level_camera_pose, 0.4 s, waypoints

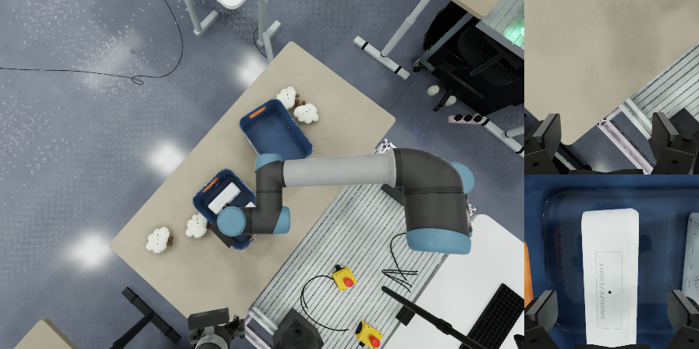R -78 958 -25, 1 100 0, -71 0 70, 78. L -111 771 -312, 0 100 -1, 99 0 17, 66. Camera 1071, 0 99 14, 100 0 0
R481740244501600500429500570078 L472693172500600499599500517066

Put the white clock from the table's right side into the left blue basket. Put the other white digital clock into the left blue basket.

R480730244500600500429500570085 L472693172500600499599500517065
